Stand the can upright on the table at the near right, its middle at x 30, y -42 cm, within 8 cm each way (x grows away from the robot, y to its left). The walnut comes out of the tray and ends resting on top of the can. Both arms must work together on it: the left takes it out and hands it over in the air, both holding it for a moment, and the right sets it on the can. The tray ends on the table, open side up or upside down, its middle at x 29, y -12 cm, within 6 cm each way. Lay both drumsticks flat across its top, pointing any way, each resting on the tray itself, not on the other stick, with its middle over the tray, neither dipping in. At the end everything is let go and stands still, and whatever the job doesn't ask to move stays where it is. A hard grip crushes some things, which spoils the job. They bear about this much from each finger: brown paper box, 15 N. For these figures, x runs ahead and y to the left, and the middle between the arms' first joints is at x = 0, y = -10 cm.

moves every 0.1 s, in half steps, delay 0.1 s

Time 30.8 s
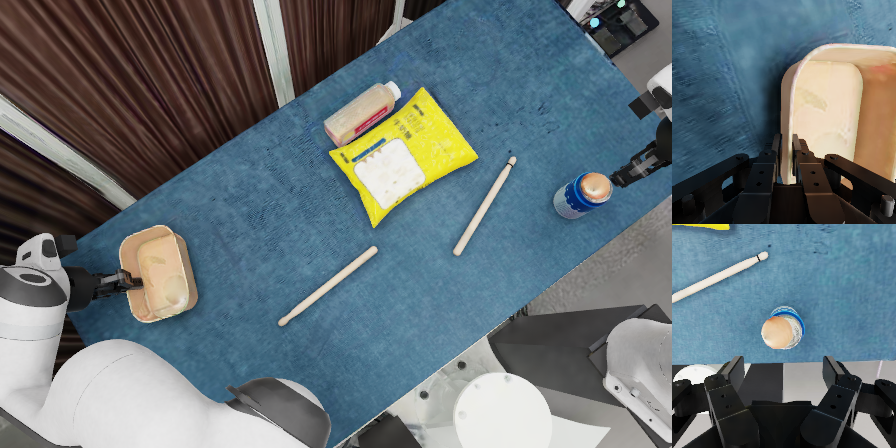C577 R616695320500600500581500558070e672596220 L408744275544589515584454528009e480644216

L503496500
L504498498
L505498496
L505498496
L505498496
L505498496
L505498496
L505498496
L504498498
L502490497
L502482497
L501468498
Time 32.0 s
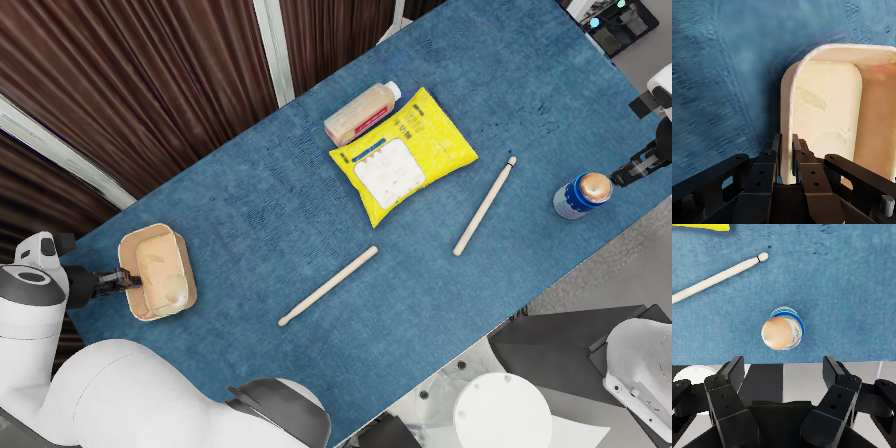C577 R616695320500600500581500558070e672596220 L408744276544589515584454528009e480643216

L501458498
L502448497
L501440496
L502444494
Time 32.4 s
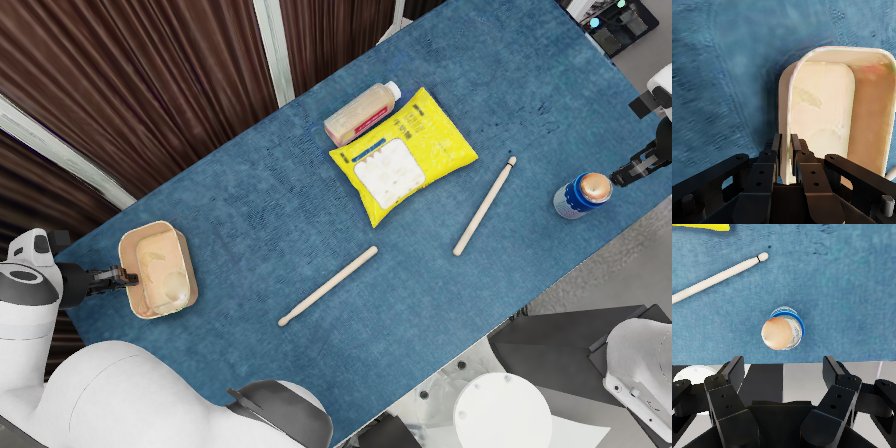C577 R616695320500600500581500558070e672596220 L408737276544588516584453527009e481641215

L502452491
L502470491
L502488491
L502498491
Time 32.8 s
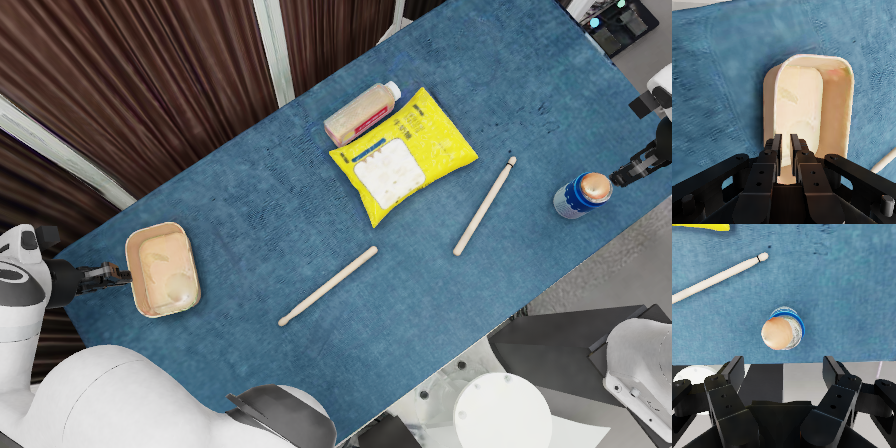C577 R616695320500600500581500558070e672596220 L408731277544588517584453527009e482638214

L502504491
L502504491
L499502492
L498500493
